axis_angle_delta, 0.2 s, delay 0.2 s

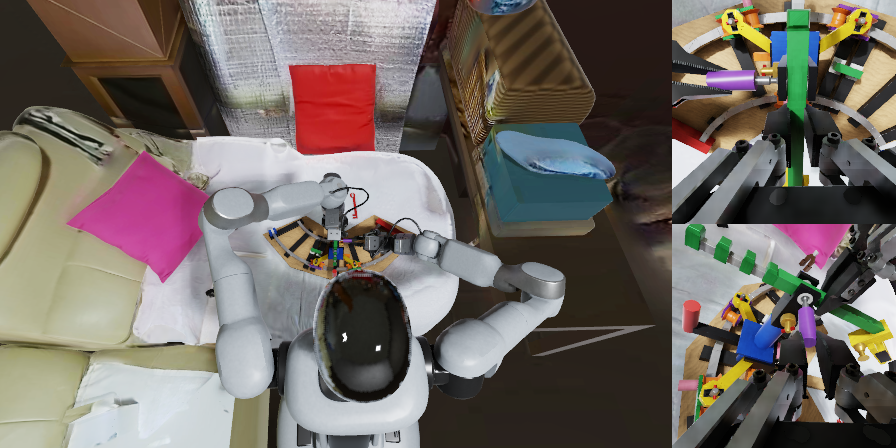R 480 -27 215, 30 85 -44, 87 -5 49, 12. L 508 27 211, -1 -4 -100, 6 100 -4, 13. Camera -80 34 1396, 47 -1 -88, -2 -100 -1

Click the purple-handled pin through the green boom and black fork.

right position: 0.0 1.0 0.0; rotation: 0.54 -0.63 -0.56 0.1; gripper: 0.0
left position: 0.1 0.0 0.0; rotation: 0.58 -0.81 -0.02 0.1; gripper: 0.0
